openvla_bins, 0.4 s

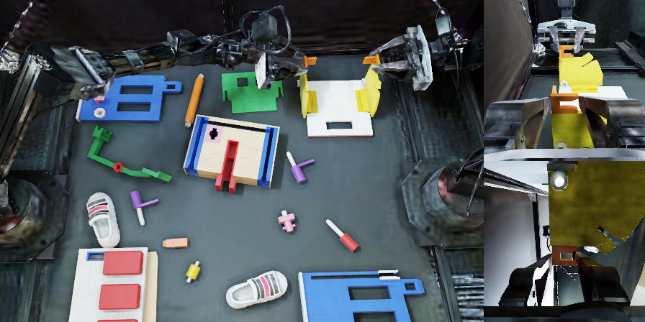R 314 -230 876, -100 2 2, 1 92 -38, 28. L 137 -227 882, 97 6 23, 3 92 -38, 30. Camera 837, -1 -39 -92

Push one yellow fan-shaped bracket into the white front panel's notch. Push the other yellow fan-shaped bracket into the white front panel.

128 128 128 128 128 128 0 135 128 128 128 128 128 0
